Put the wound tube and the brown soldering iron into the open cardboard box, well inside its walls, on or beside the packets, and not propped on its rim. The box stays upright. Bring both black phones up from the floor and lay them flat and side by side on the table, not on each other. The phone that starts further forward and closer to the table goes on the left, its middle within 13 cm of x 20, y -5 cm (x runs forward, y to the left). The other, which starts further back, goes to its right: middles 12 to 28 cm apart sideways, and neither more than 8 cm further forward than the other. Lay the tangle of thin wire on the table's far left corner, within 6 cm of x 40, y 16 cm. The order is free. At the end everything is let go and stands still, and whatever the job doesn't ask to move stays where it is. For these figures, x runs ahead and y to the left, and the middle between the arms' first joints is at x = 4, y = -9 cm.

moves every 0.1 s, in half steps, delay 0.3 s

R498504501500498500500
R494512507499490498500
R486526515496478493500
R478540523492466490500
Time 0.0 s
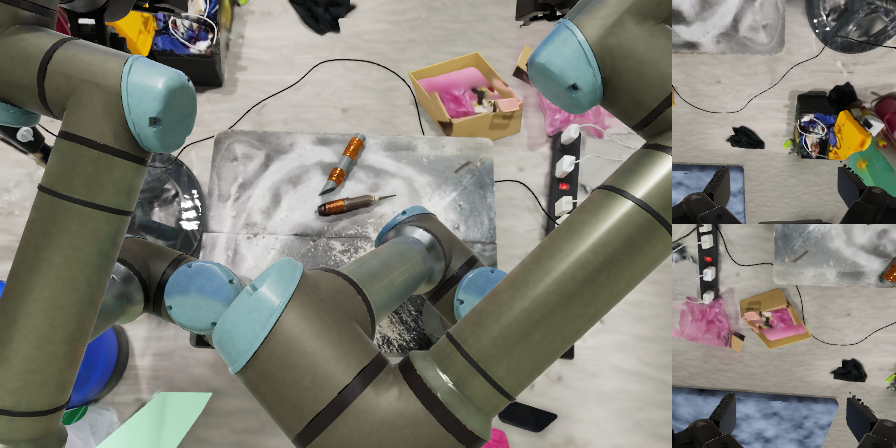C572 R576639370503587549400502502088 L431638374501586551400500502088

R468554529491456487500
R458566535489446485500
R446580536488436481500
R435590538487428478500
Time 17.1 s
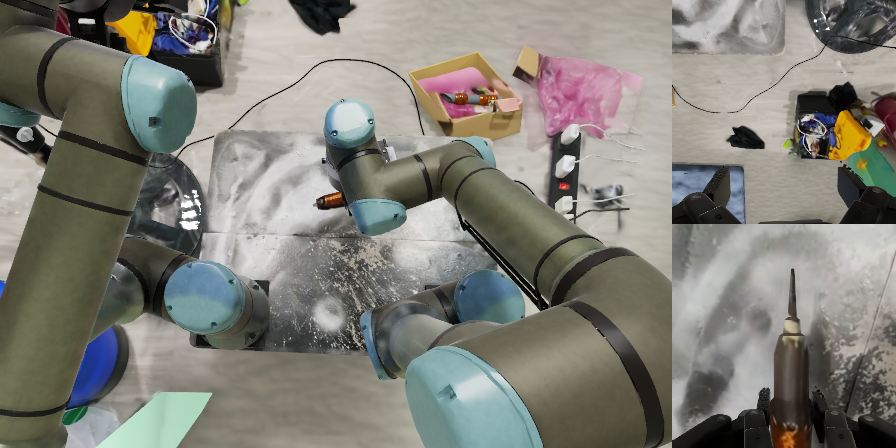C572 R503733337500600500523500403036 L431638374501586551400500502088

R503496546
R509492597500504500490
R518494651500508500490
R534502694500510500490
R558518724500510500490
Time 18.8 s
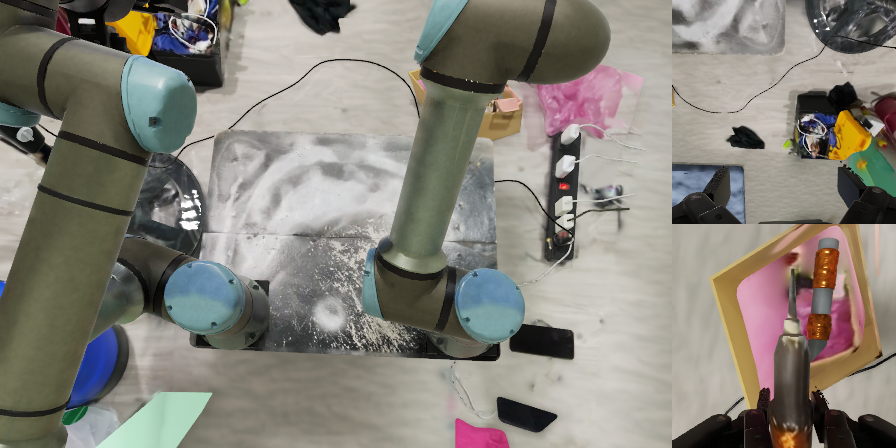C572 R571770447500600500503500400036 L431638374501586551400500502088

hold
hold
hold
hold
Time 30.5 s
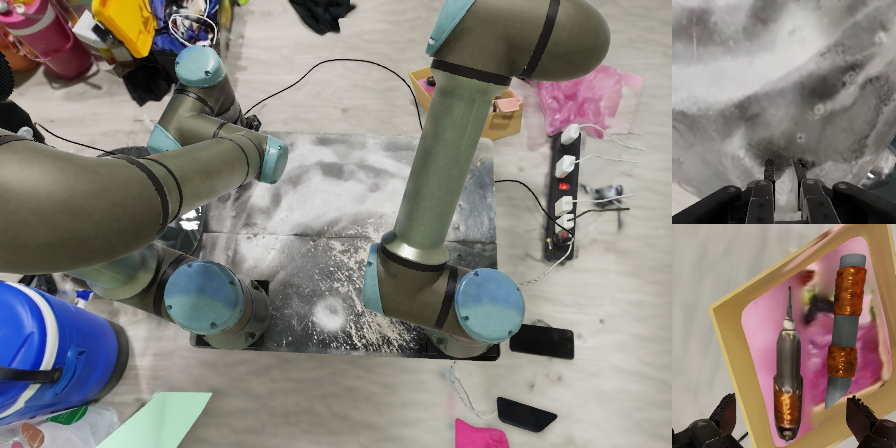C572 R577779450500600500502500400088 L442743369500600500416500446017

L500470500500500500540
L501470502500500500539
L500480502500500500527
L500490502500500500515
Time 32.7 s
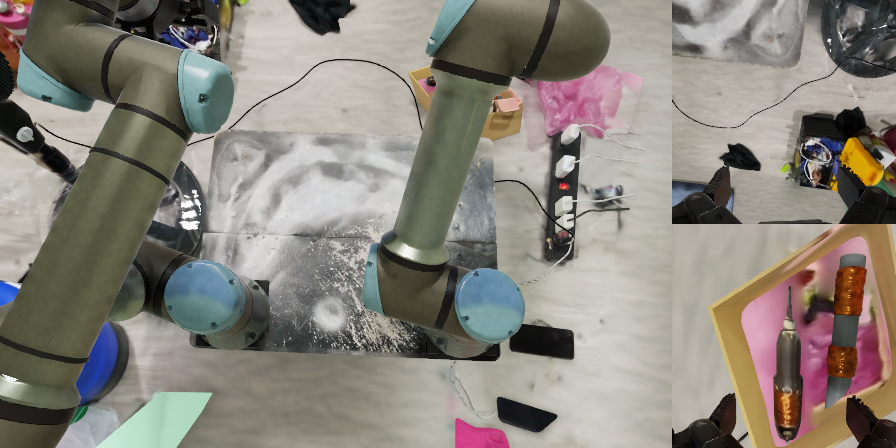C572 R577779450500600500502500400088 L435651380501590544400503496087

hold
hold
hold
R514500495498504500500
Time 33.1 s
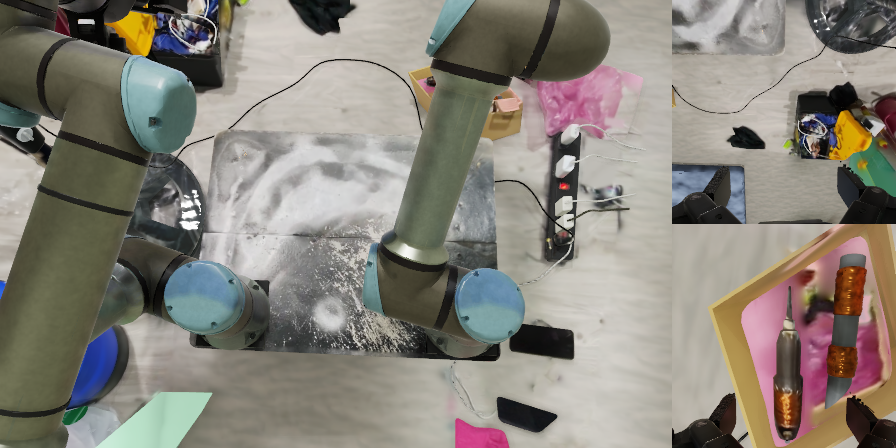C572 R577779450500600500502500400088 L431638374501586551400500503087

R549496477498516500500
R599492448498534500500
R645486414498554500500
R678484379496570501500
R697480345494582501500
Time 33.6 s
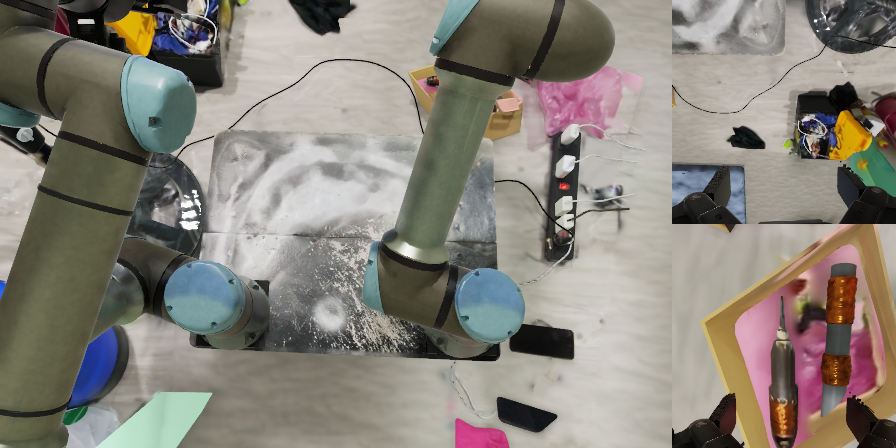C572 R583779447500600499495499400088 L431638374501586551400500503087

R701478311494592501500
R691478279494600499500
R670478256494608499500
R641478238492610498500
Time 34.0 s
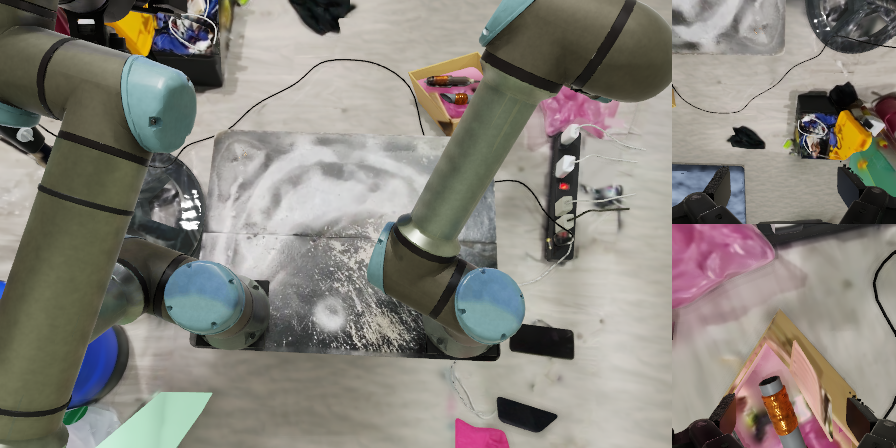C572 R615776424499600496452496412088 L431638374501586551400500503087

R605478233492610500500
R567480236492608500500
R532482253494606501500
R504484276494600501500
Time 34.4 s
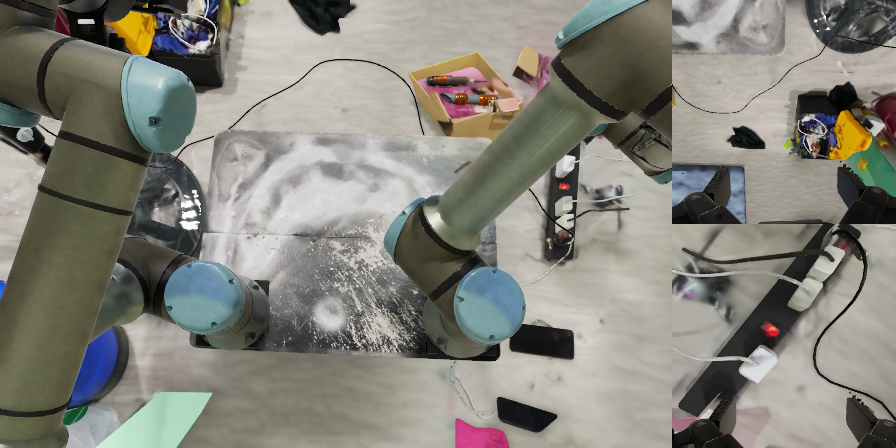C572 R645772378496600494407494463088 L431638374501586551400500503087

R484486306494590501500
R469490340493578502500
R465492374494564501500
R468494412496548501500
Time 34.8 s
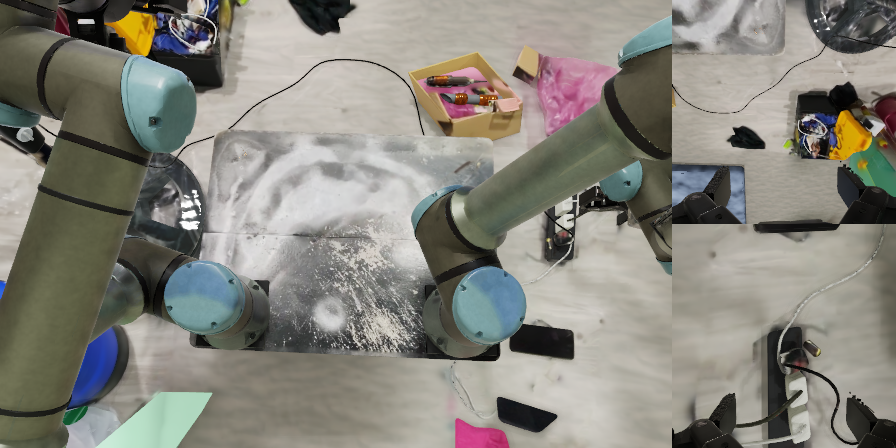C572 R651769334491599494405493529088 L431638374501586551400500503087

R480496448498530500500
R491500477500512500500
R497500495
hold
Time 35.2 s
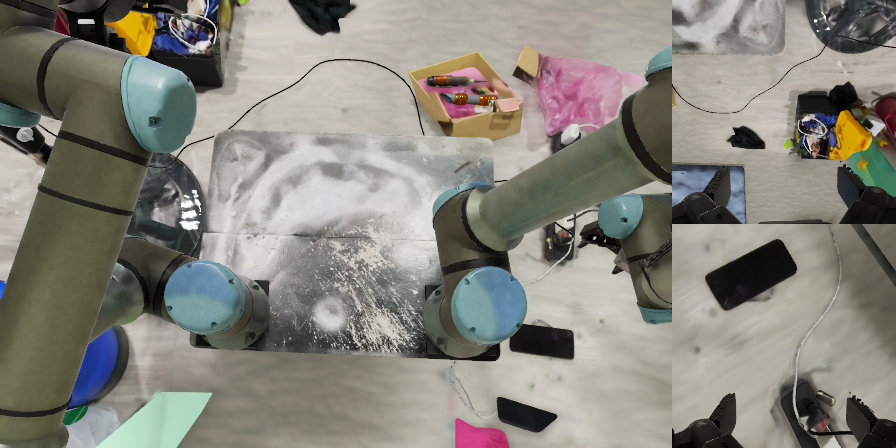C572 R645768312488599494423494563088 L431638374501586551400500503087

hold
hold
hold
R503512488500508502500
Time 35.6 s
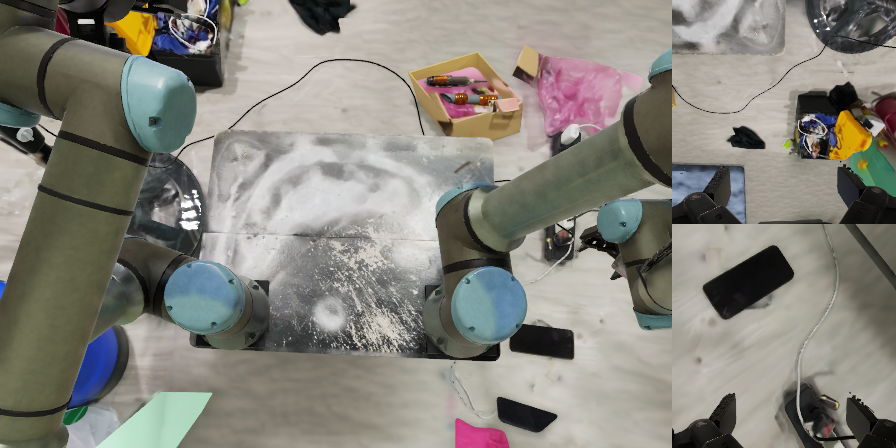C572 R644767310488599495425494566088 L431638374501586551400500503087

R508542452498528501500
R508582407495556503500
R497614370493580504500
R477628352492594506500
R455628355490598506500
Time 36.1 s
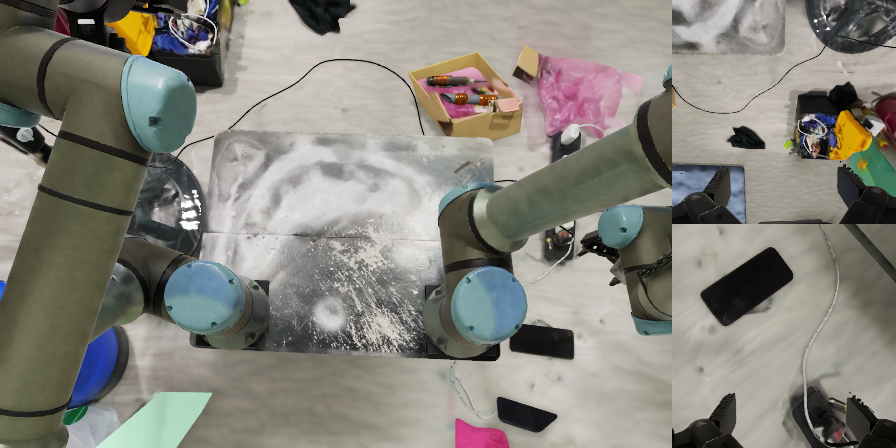C572 R645772305486599495432494573088 L431638374501586551400500503087

R440614376492592506500
R438590408493576504500
R454556445495548503500
R477524478498520501500
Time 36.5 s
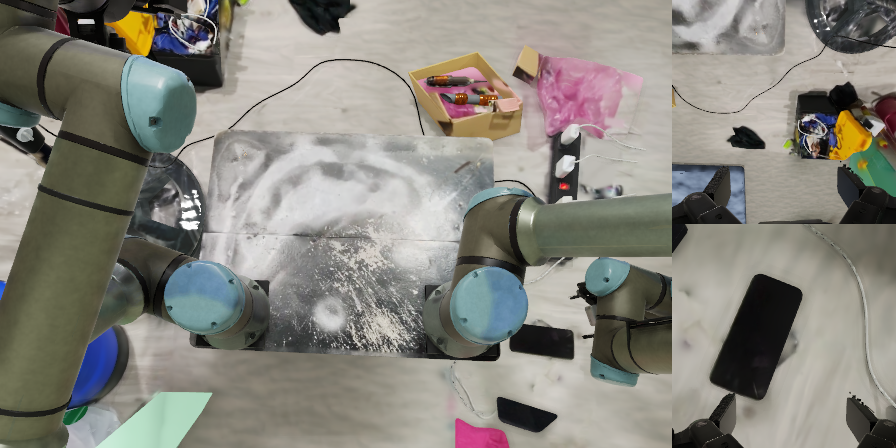C572 R640794279482598500484497599088 L431638374501586551400500503087

R495506495
hold
hold
hold
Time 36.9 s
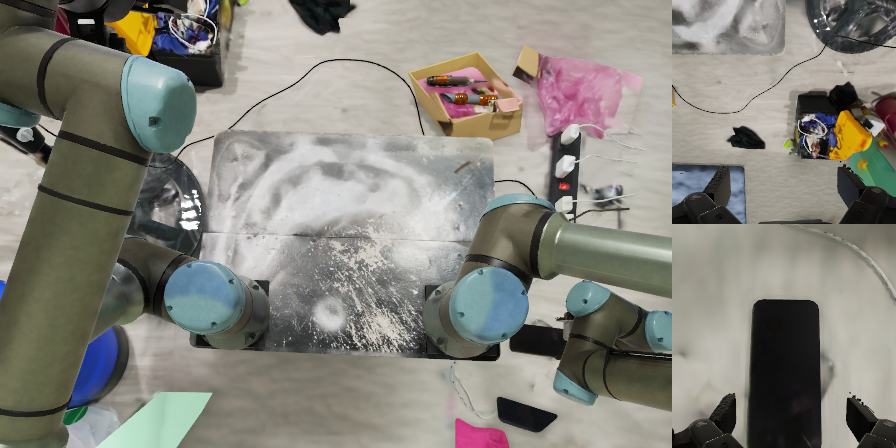C572 R633804270480598502512500599088 L431638374501586551400500503087

R494508499
R488516499
R482522500
R482522500500502500500
R482520500
R484520500
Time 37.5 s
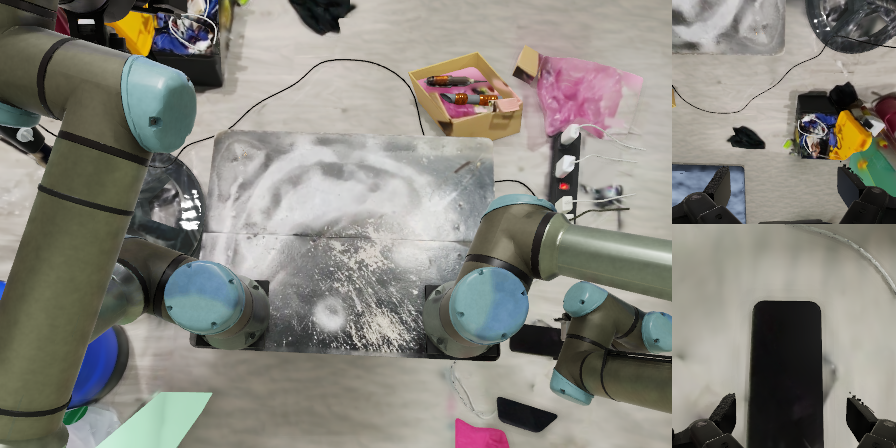C572 R632806270481598502512500599088 L431638374501586551400500503087

R484520500
R484522500
R488514499
R492514500
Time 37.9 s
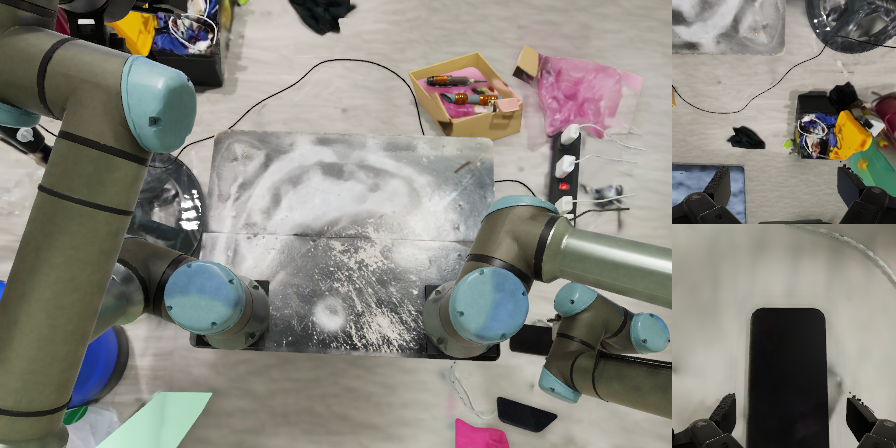C572 R629809270481598503513500599088 L431638374501586551400500503087

R498516500
R498518500
R500516498
R500516500
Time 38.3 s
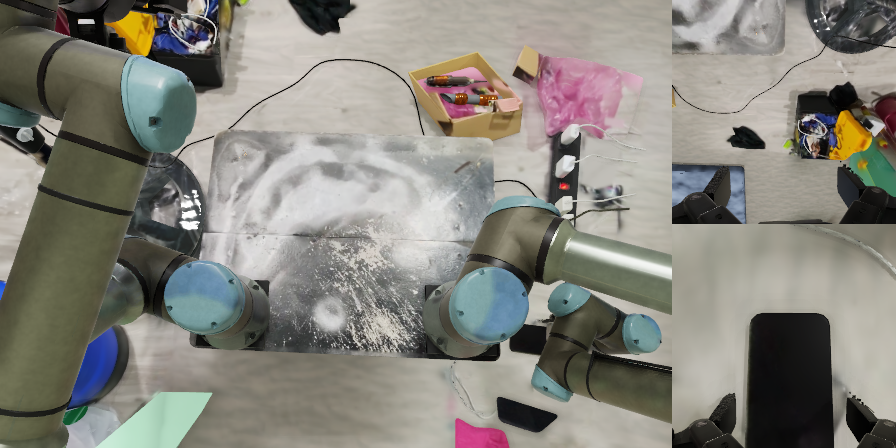C572 R627812270481598503513500599088 L431638374501586551400500503087

R500512498
R500508500
R500504500
R500504500500502500460
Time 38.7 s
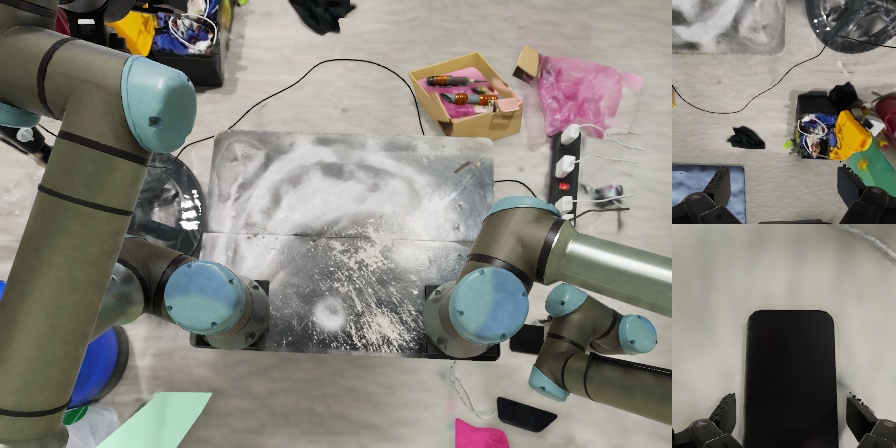C572 R627815270481598503513500599088 L431638374501586551400500503087

R500502498500502500460
R500500498500500500460
R500498500500500500460
R500488500500500500460
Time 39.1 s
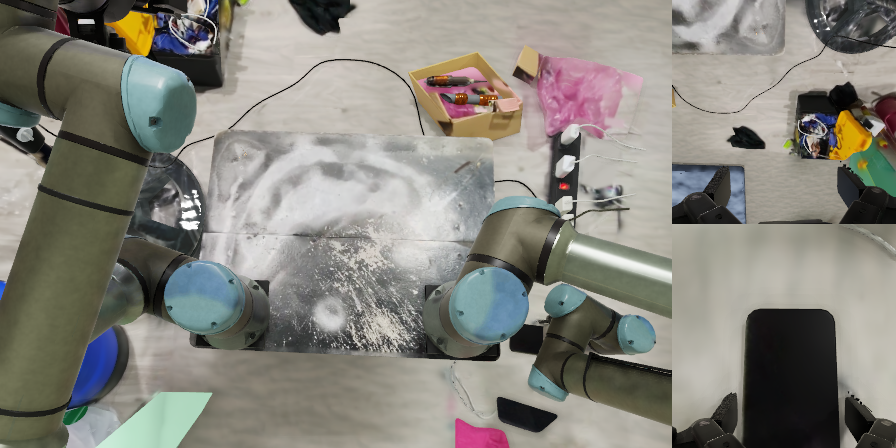C572 R627816270481598503514500599081 L431638374501586551400500503087

R500476500500500500460
R500468500
R500470500
R500482500
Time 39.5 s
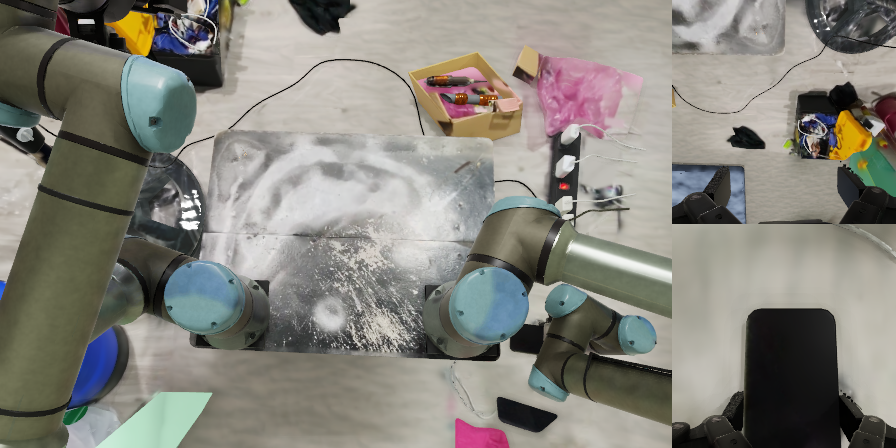C572 R627815270480598503514500599075 L431638374501586551400500503087

R500492500
hold
hold
R503496503
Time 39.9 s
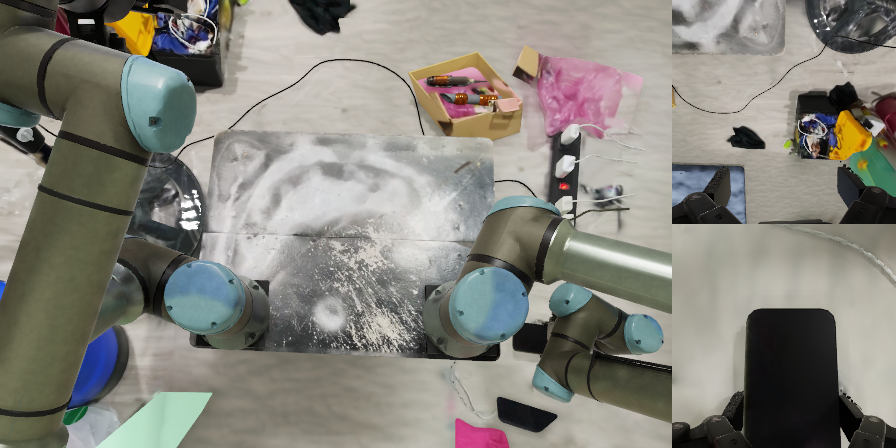C572 R627810270480598503514500599075 L431638374501586551400500503087

R510486509500496500490
R521474522500490500490
R533458533500486500490
R542444547500484500490
R544430562499480498490
R542416578499476498490
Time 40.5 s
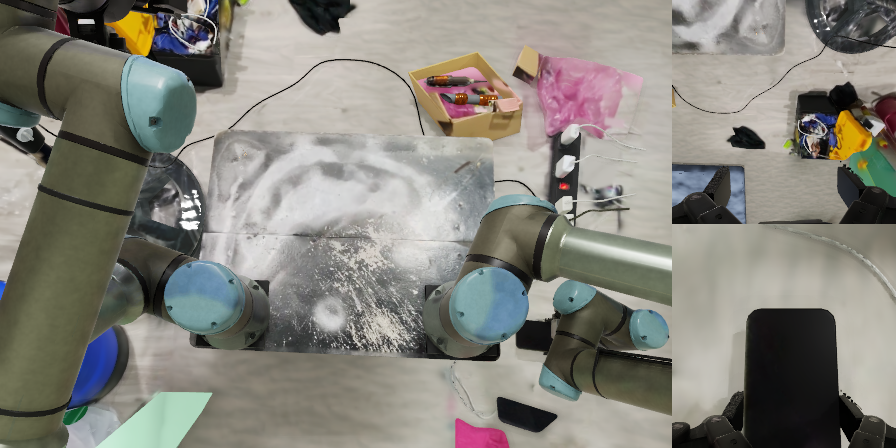C572 R630807272480598502510500599075 L431638374501586551400500503087

R537404594500474498490
R526392605500474500490
R510384618500472498490
R490376623500470498490
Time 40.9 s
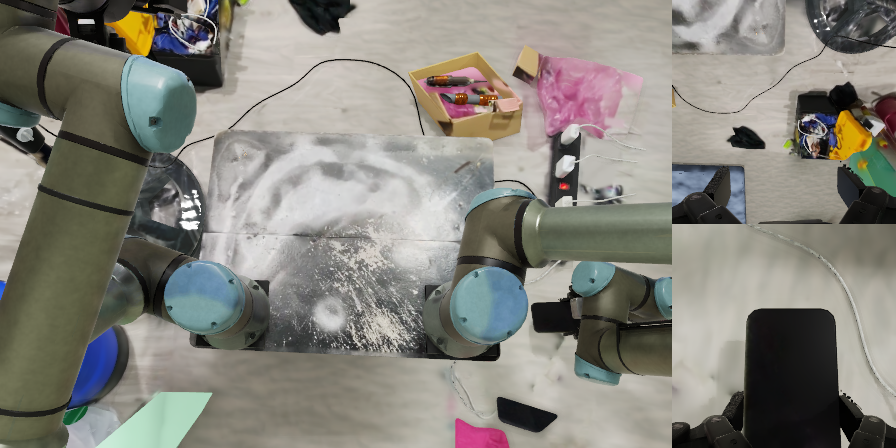C572 R637794285480598499497500600075 L431638374501586551400500503087

R472372623500470498490
R452372618500472500490
R436376610500472498490
R422382598500474498490
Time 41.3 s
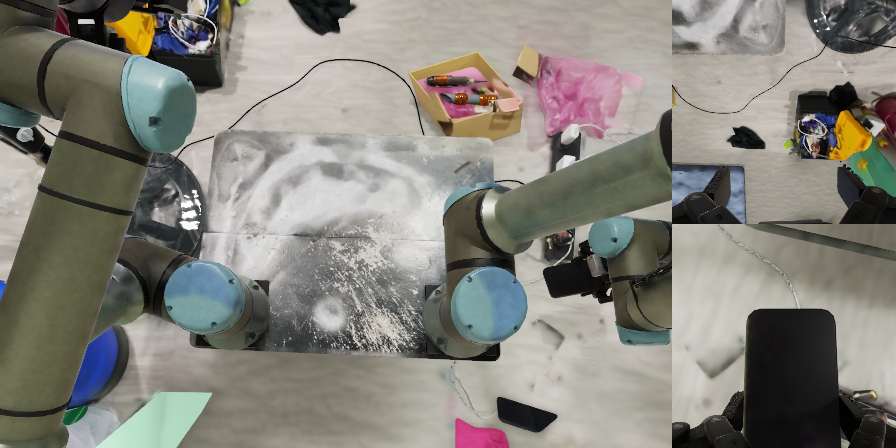C572 R637772306481598496479500598075 L431638374501586551400500503087

R413390584500474498490
R413402567500478500490
R417416552500480500490
R429432538500484500490
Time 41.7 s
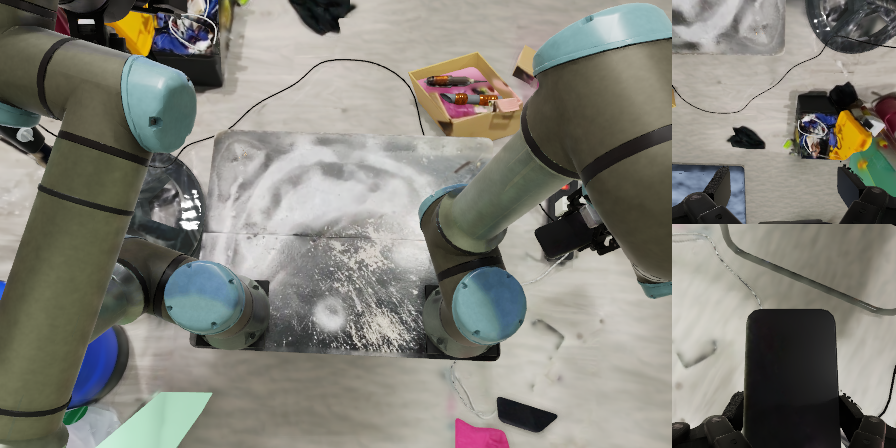C572 R625750326483598493462500592075 L431638374501586551400500503087

R444450525500488500490
R466470514500494500490
R486488505
R498496501
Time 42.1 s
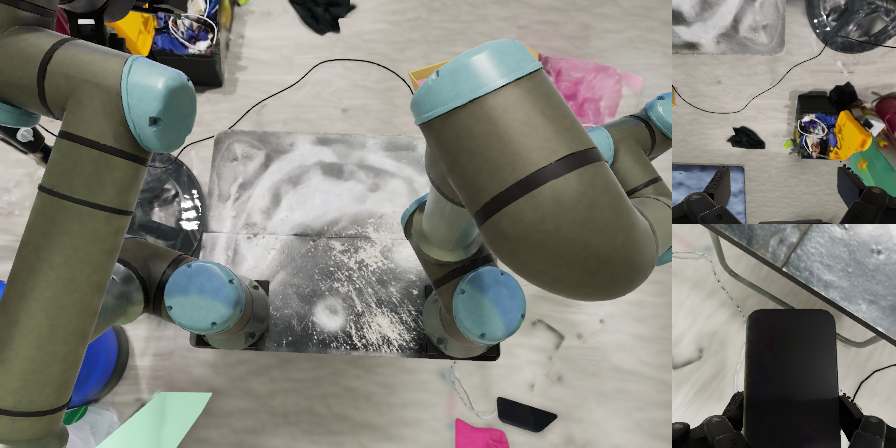C572 R610735335483598491451500587075 L431638374501586551400500503087

hold
hold
hold
R497500505500498498490
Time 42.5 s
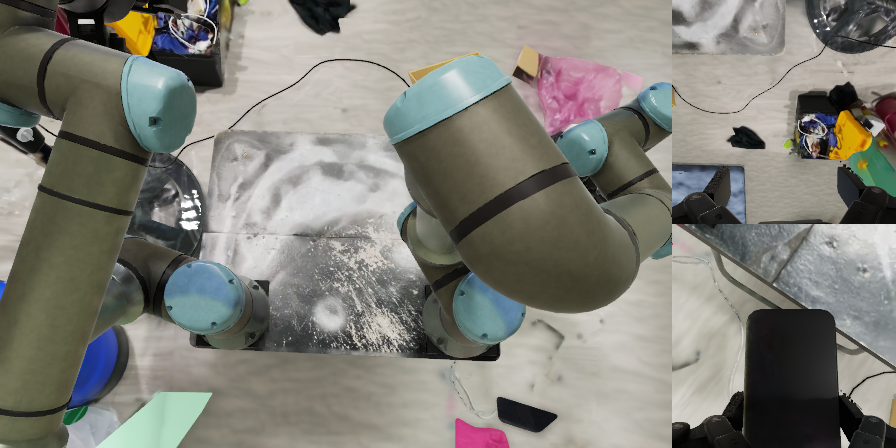C572 R607733336483598491449500586075 L431638374501586551400500503087

R486500515500494498490
R466504529500488500490
R446506542500482500490
R425508554500478500490
R407508561500472500490
R384510560500468502490
R369510556500464500490
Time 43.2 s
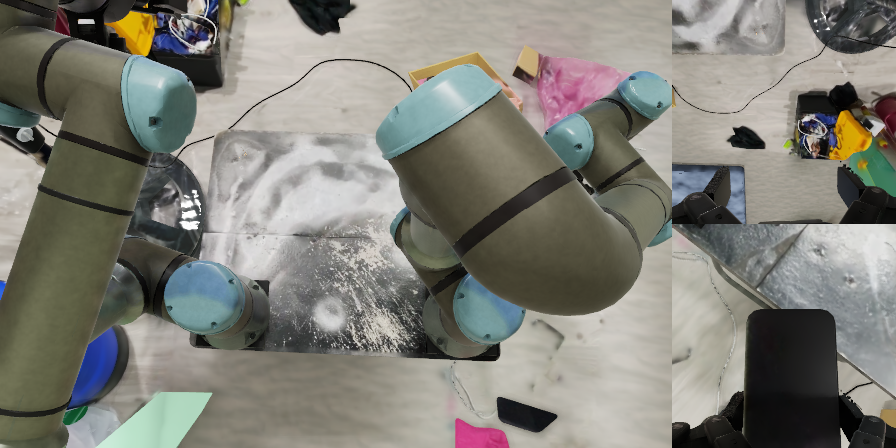C572 R600733342485598489442500582075 L431638374501586551400500503087

R354512548500462500490
R341514537500460500490
R332514522500458500490
R327512507500458500490
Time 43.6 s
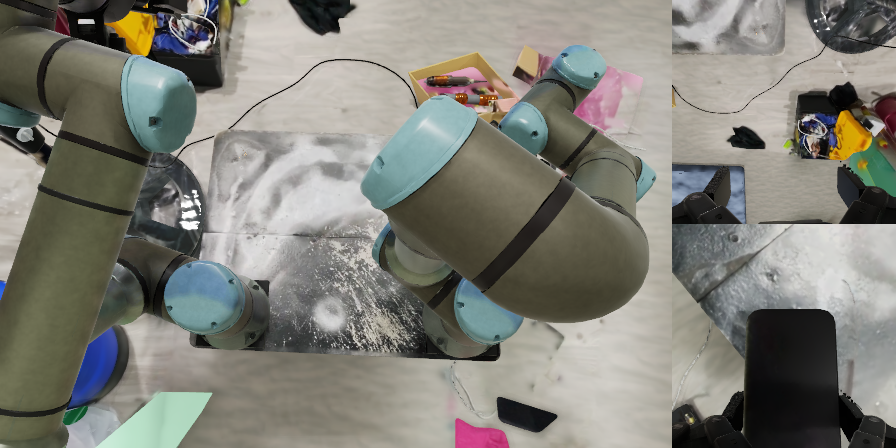C572 R578735352487598487427500568075 L431638374501586551400500503087

R326514488498458500490
R330514470498460501490
R337512458500460500490
R352512447500462500490
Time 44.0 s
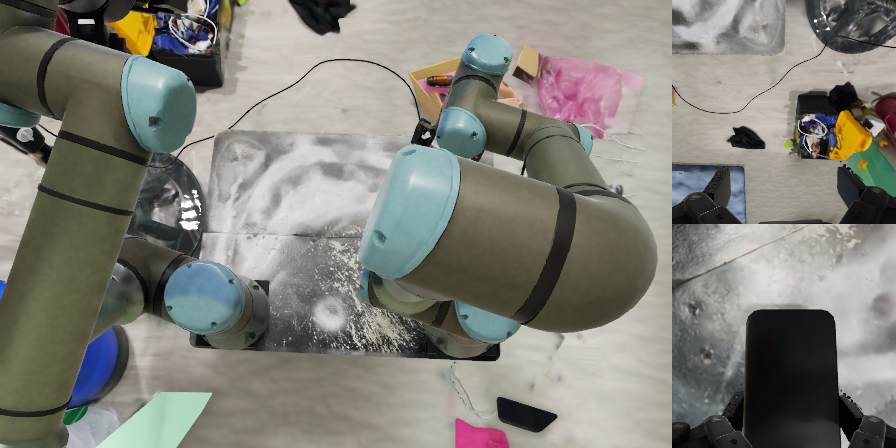C572 R547737356491598483411500546075 L431638374501586551400500503087

R367512438500464500490
R385510432498470500490
R402508437498474500490
R424508442498478500490
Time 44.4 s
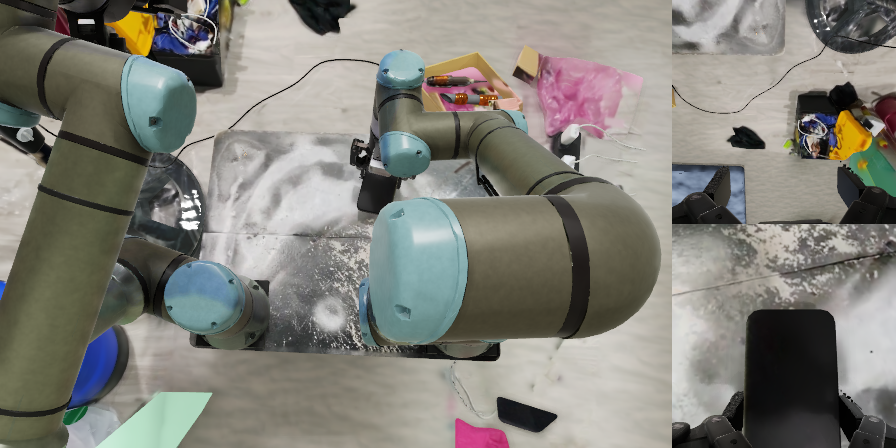C572 R518739348496598481403500522075 L431638374501586551400500503087

R447506458500484500490
R469504474500490500490
R487502486
R497502495
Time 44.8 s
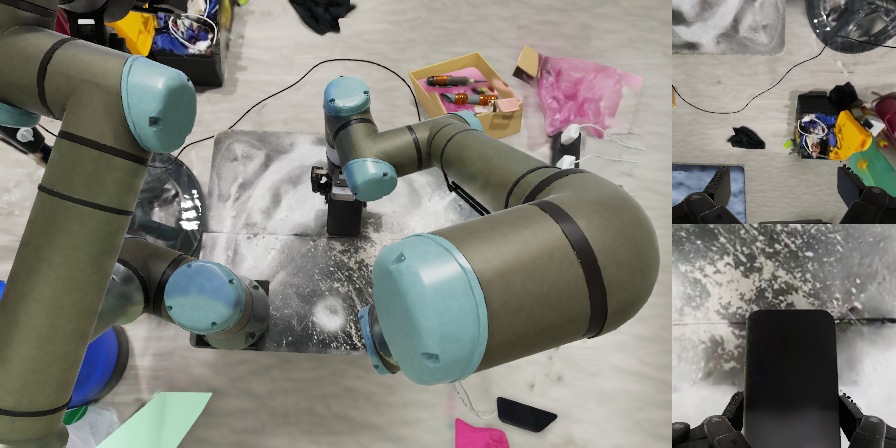C572 R501741337499598480400500506075 L431638374501586551400500503087

hold
hold
hold
R500508500
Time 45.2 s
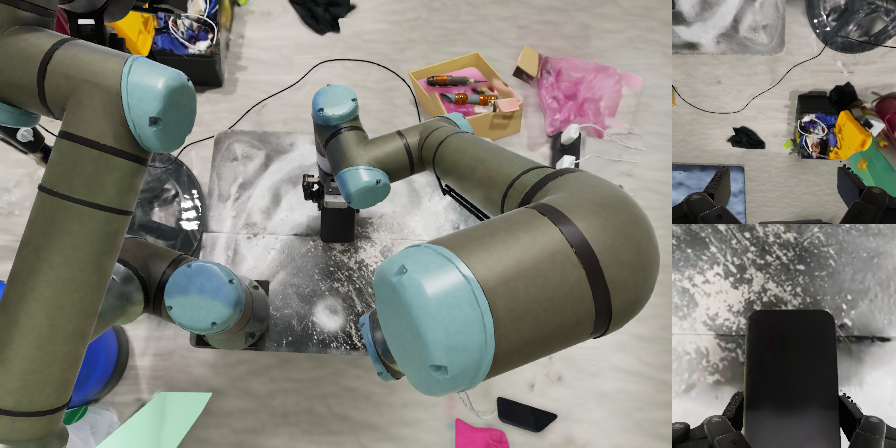C572 R498741334500598480400500503075 L431638374501586551400500503087

R500516500
R500520500
R500516500
R500512498
R500510498
R500508498500500500514
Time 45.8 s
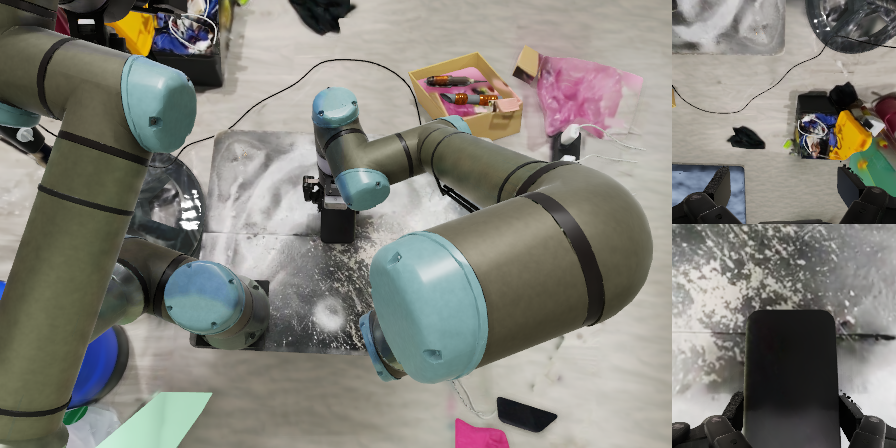C572 R498743335500598480400500503075 L431638374501586551400500503087

R500504500500500500513
R500490500500500500513
R500478498500500500507
R500470500
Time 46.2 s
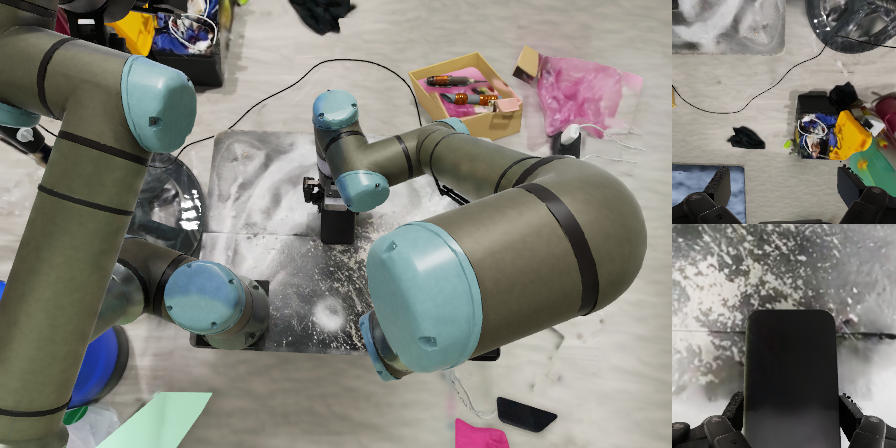C572 R498745334500598480400500503078 L431638374501586551400500503087

R500470500
R500470502
R500468500
R500480500
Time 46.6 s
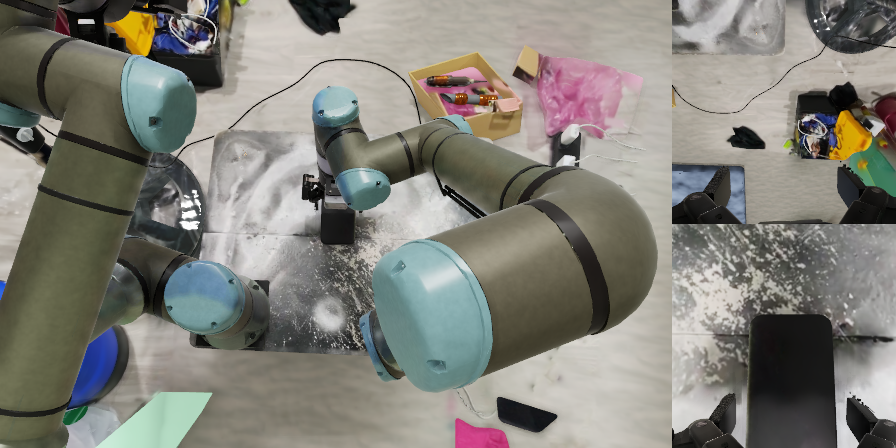C572 R498741334500598480400500503088 L431638374501586551400500503087

R500492500
hold
hold
R505500505
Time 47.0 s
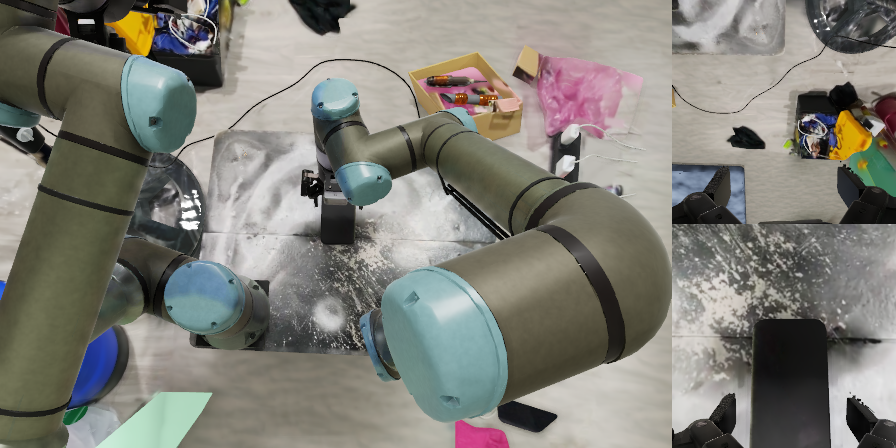C572 R498737334500598480400500503088 L431638374501586551400500503087

R520500517500506500500
R543498535500512500500
R568496550502518500500
R590494559501522502500
R612494565503526503500
R631494563502530500500
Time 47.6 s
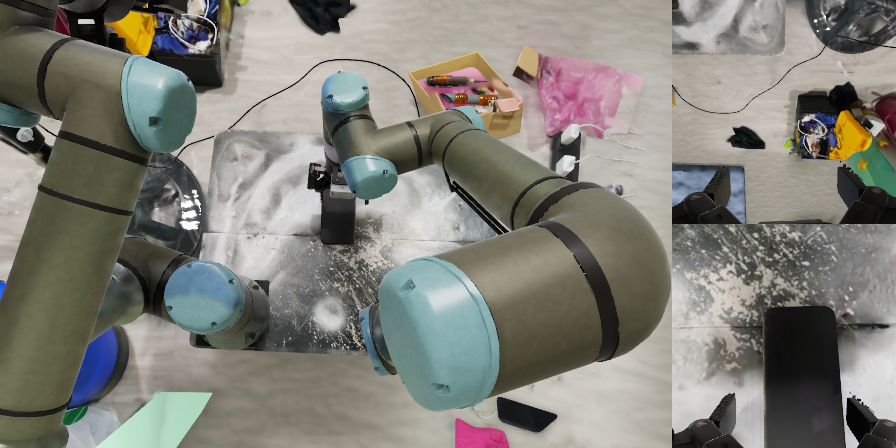C572 R503737339498598480400500508088 L431638374501586551400500503087

R647494557502532500500
R658494545502534500500
R667492531504534501500
R670492513502534499500
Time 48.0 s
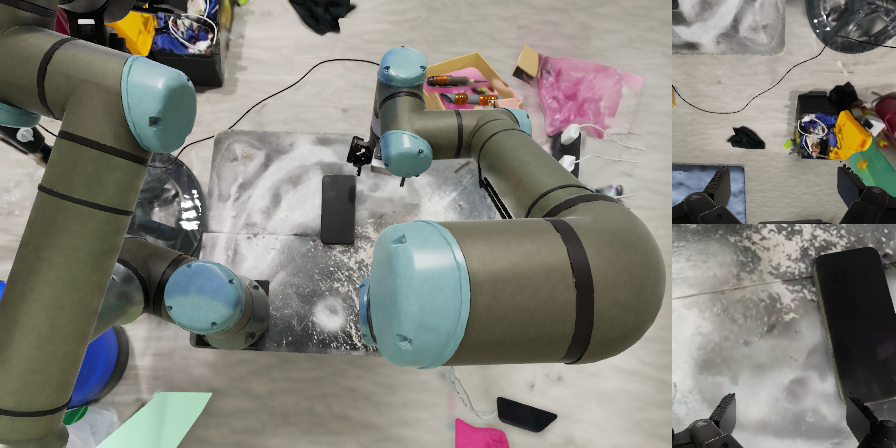C572 R524735350494598483403499525088 L431638374501586551400500503087

R667492498502534499500
R657494483502534499500
R645496472502532499500
R628496464502530499500
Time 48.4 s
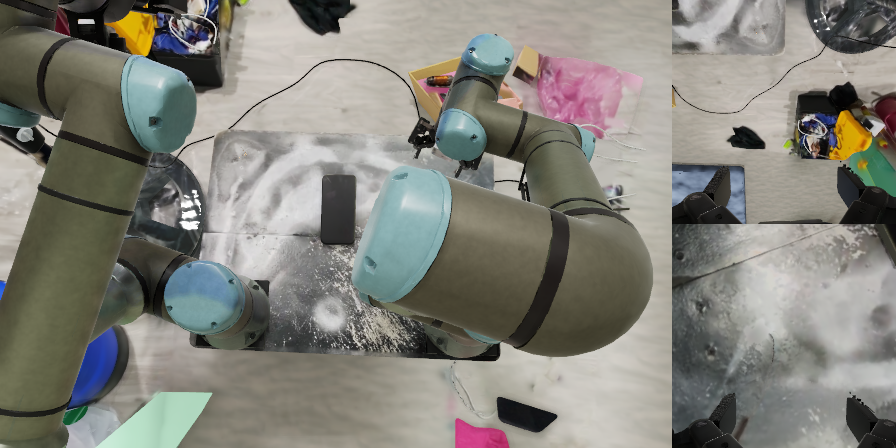C572 R555734356491599486411498545088 L431638374501586551400500503087

R611496459500526500500
R588496462500520500500
R563498468500514500500
R538498480500508498500
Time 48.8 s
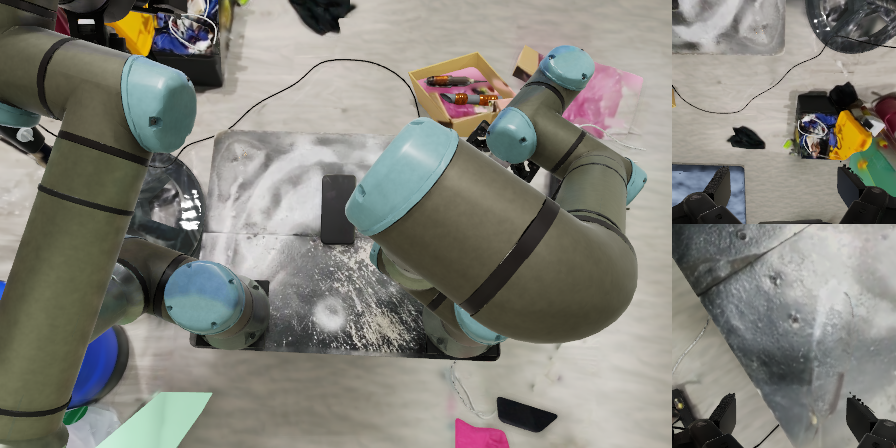C572 R581733351489599490422498562088 L431638374501586551400500503087

R517498490
R503500497
hold
hold
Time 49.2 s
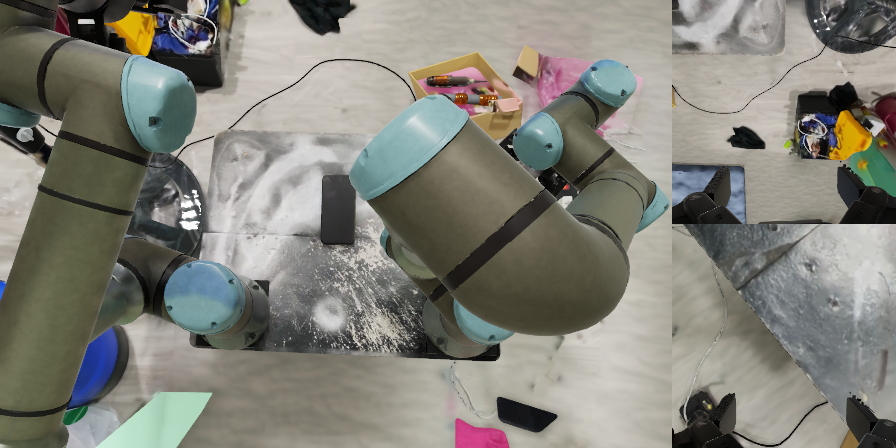C572 R591733346489599491427498569088 L431638374501586551400500503087

hold
R505502497500502500500
R522508495500504500500
R544518488500510500500
R567530479500514500500
R588540468502518500500
R604550454502520500500
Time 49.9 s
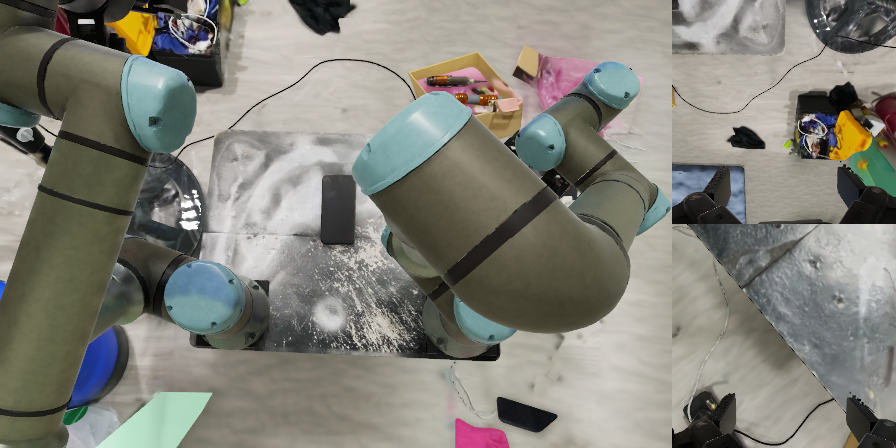C572 R594733345489599491429498570088 L431638374501586551400500503087

R615558436500524498500
R620566416500528498500
R621574394500530498500
R618580373500532500500
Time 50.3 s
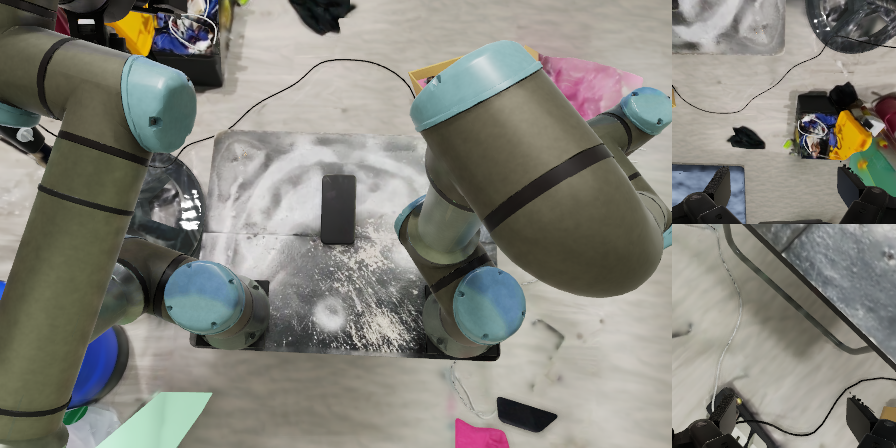C572 R611741339488599494437497578088 L431638374501586551400500503087

R606584353500534500500
R590586335500536500500
R569590321500538500500
R544590313498538500500
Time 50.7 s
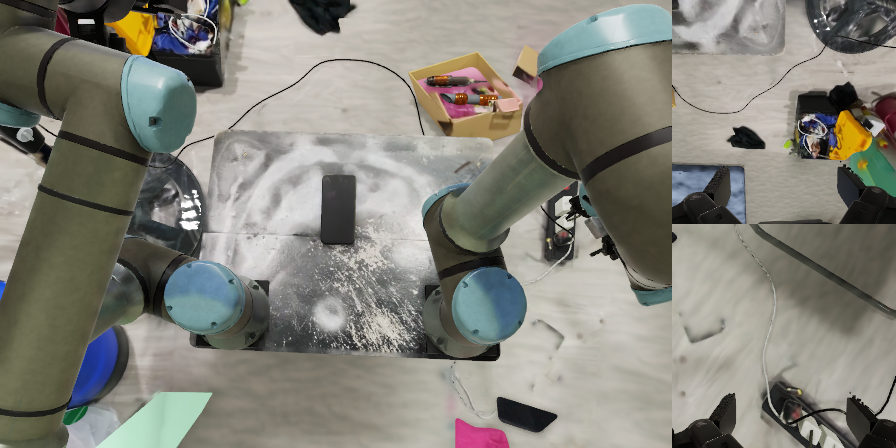C572 R633754319488599496454498589088 L431638374501586551400500503087

R518590311498538500500
R495588313498538500500
R472586320500536500500
R453582332500536500500
